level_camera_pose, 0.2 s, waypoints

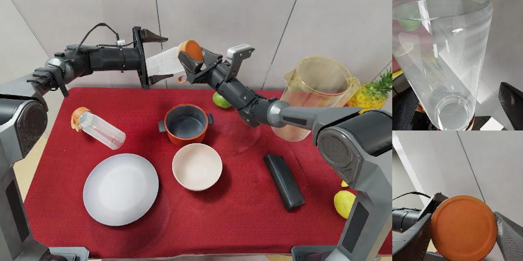R -1 409 491, -69 -17 70, 61 37 70, 68. L -76 452 522, 87 28 40, -15 -62 77, 93. Camera 702, 2 85 53, 100 -2 0
R500602373431483570561537570068 L481613380587528540485438577093

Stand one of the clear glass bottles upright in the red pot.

R500601373431482570561536570052 L478613379587529539486438577094
